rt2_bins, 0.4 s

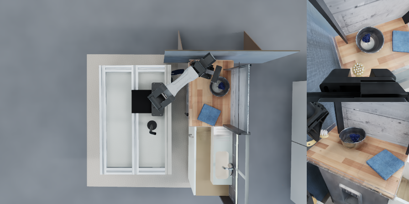R 239 167 82, 38 -10 -92, -32 -95 -3, 13. Camera 14 52 1983, -2 -3 -100, 100 1 -2

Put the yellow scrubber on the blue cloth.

0 127 127 127 128 128 130 255
